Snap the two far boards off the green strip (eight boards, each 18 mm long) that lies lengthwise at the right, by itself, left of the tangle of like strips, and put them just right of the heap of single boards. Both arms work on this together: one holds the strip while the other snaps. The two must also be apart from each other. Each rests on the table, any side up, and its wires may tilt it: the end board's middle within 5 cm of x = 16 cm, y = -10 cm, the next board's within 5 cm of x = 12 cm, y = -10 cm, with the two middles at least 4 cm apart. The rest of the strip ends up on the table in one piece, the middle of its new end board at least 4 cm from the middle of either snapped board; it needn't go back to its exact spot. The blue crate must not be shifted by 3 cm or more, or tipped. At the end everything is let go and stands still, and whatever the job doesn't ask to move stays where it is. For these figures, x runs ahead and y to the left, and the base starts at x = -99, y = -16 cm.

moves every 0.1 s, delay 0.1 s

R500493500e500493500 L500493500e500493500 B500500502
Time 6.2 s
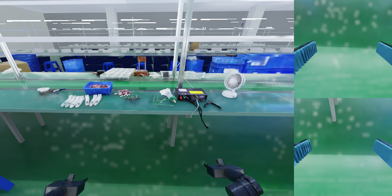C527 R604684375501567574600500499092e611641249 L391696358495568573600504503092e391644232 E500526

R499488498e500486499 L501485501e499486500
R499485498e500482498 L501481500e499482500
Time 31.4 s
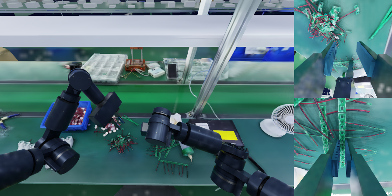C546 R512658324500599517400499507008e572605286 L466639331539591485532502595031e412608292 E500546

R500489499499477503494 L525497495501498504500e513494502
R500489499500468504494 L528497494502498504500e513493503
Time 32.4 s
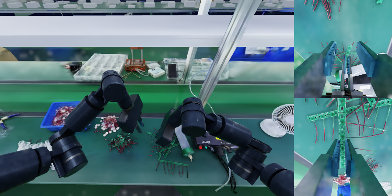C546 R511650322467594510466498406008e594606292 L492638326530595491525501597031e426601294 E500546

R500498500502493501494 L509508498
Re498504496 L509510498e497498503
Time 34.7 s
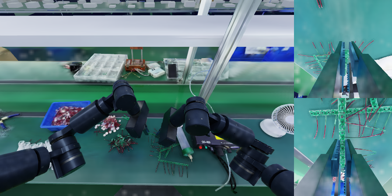C546 R511649323465593509475500403008e596607291 L499648326533594491526501597007e423603294 E500546

L499503500495500483493
L500504500494500477493
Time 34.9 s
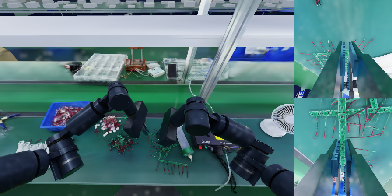C546 R511649323465593509475500403008e596607291 L499648326544589487526501596007e418607292 E500546

L501505499492499474493
L501504499492499473493
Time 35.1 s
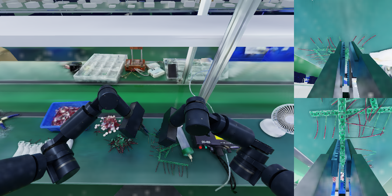C546 R511649323465593509475500403008e596607291 L499649326560578483527501596007e413613288 E500546

L501503499492499474493
L501503499492499475494
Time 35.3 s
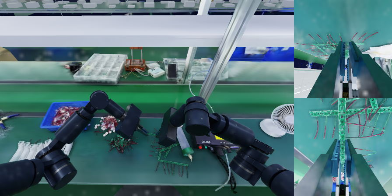C546 R511649323465593509475500403008e596607291 L498650326571567480527501596007e409617284 E500546

L496499500496499486494
L491496502498499497494
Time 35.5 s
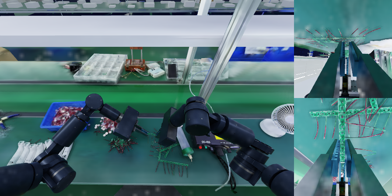C546 R511649323465593509475500403008e596607291 L498651325582553478526501597007e407620281 E500546

L491501510500497511494
L492506517502495523494
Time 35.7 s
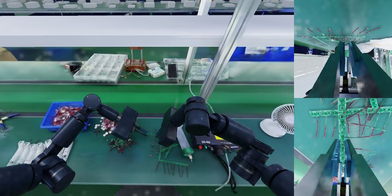C546 R511649323465593509475500403008e596607291 L497650327581555478524502597007e406620282 E500546

L493510525505491535494
L493512531507487544494
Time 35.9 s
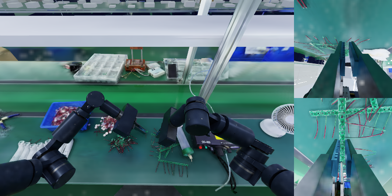C546 R511649323465593509475500403008e596607291 L495652331568571483518506598007e409615286 E500546

L495511528508488537494
L497508523507491527494
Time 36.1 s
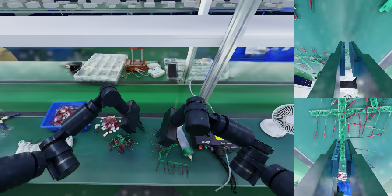C546 R511649323465593509475500403008e596607291 L494655337544589492506505600007e416607293 E500546

L498509513504496514494
L500507507502500503493
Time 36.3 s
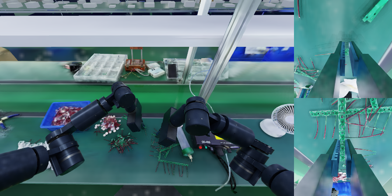C546 R511649323465593509475500403008e596607291 L493657341527596499500501600007e423601295 E500546

L498508503
L499507502
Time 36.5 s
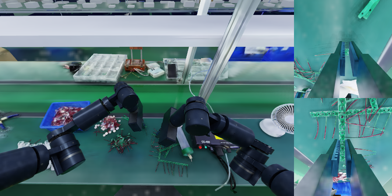C546 R511649323465593509475500403008e596607291 L493659342527596499501501600007e424600296 E500546

L499504501500500500517
L500502500500500500517
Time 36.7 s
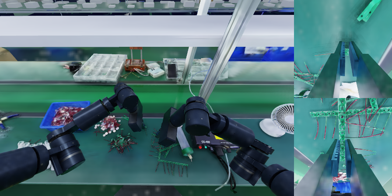C546 R511649323465593509475500403008e596607291 L493660342527596499500501600011e423600295 E500546

L500501500500500500508
hold
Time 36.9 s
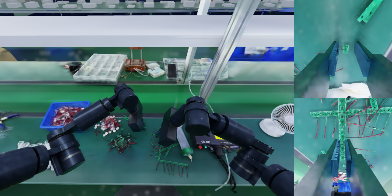C546 R511649323465593509475500403008e596607291 L493660342527596499500501600024e423600295 E500546

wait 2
L501491499500499500506
L502481498500499500506
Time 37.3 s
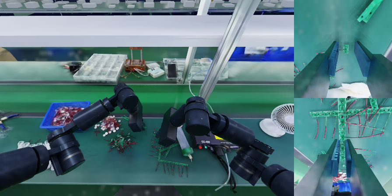C546 R511649323465593509475500403008e596607291 L493660342527596499500501600026e423600295 E500546

L502474496
L503469495
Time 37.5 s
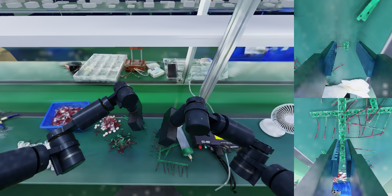C546 R511649323465593509475500403008e596607291 L493655341527596499499501600030e424599296 E500546

L506472488500504500500
L509477481500508499500
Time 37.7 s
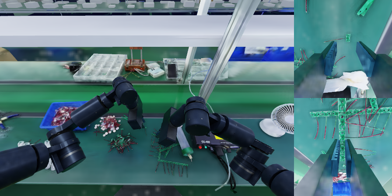C546 R511649323465593509475500403008e596607291 L494648339527596499501501600030e424598297 E500546

L511480474499512498500
L513481469499515498500
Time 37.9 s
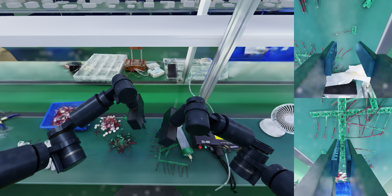C546 R511649323465593509475500403008e596607291 L495645336528596497507502600030e425597297 E500546

L512486473500513498500
L510491480500510498500
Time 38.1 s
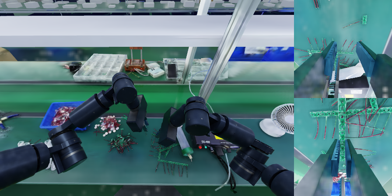C546 R511649323465593509475500403008e596607291 L499640329529595493519501598030e426597296 E500546

L507500489500505499500
L505507496
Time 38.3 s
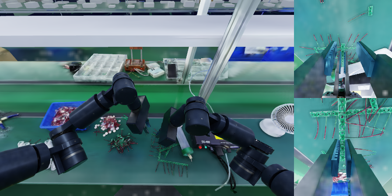C546 R511649323465593509475500403008e596607291 L500640326530595491524501597030e427597296 E500546

L503510499
L503510499
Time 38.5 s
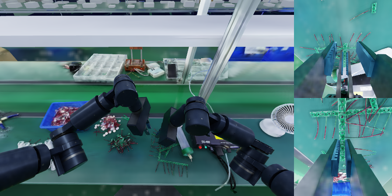C546 R511649323465593509475500403008e596607291 L501642325530595491524501597030e427598295 E500546

L501505499
hold
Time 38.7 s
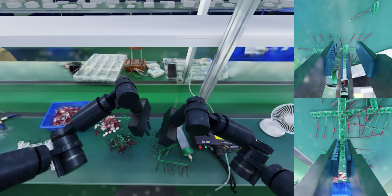C546 R511649323465593509475500403008e596607291 L501643325530595491524501597030e427598295 E500546

hold
hold
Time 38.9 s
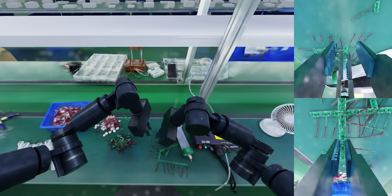C546 R511649323465593509475500403008e596607291 L501643325530595491524501597030e427599295 E500546

L501502500500500500490
L501504500500500500490
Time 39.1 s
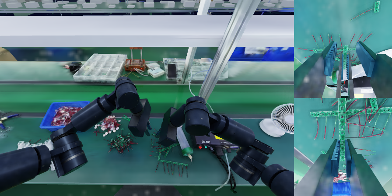C546 R511649323465593509475500403008e596607291 L501643325530595491524501597027e427599295 E500546

L501506499
L502507499
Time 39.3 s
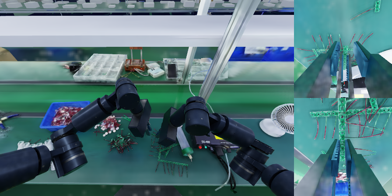C546 R511649323465593509475500403008e596607291 L502645325530595491524501597021e427599295 E500546

L502507499
L502506500
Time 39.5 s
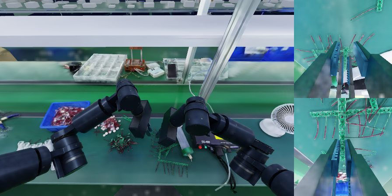C546 R511649323465593509475500403008e596607291 L502646325530595491524501597021e427600294 E500546

L501505500
L501504500
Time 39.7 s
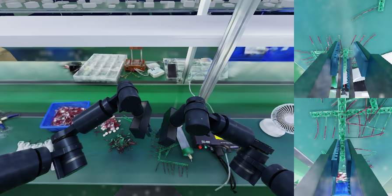C546 R511649323465593509475500403008e596607291 L502647325530595491524501597021e428600294 E500546

L501502500500501500479
L500500500500501500479
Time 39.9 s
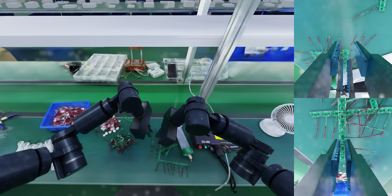C546 R511649323465593509475500403008e596607291 L503648325530595491525501597007e428600294 E500546

L500499500500500500494
L500499500500500500494
